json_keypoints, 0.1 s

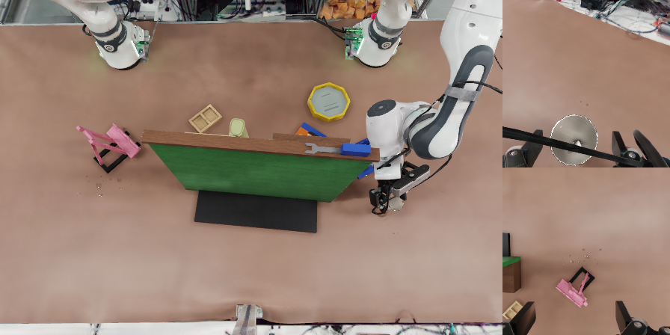R 594 -548 508, -2 2 -100, -3 -100 -2, 85. L 663 464 102, 55 33 -76, 51 -86 0, 75. Camera 870 30 1042, -34 -1 -94, 0 100 -2
{"right": {"points": [596.1, -550.5, 627.5, 595.4, -495.9, 508.5, 592.3, -601.0, 506.7]}, "left": {"points": [596.8, 424.7, 193.6, 687.6, 423.5, 101.8, 638.9, 505.3, 101.9]}}

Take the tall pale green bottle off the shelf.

{"right": {"points": [581.6, -522.8, 623.5, 587.2, -469.6, 503.9, 582.3, -574.6, 503.1]}, "left": {"points": [589.0, 419.0, 204.0, 679.7, 417.8, 112.2, 631.1, 499.5, 112.3]}}
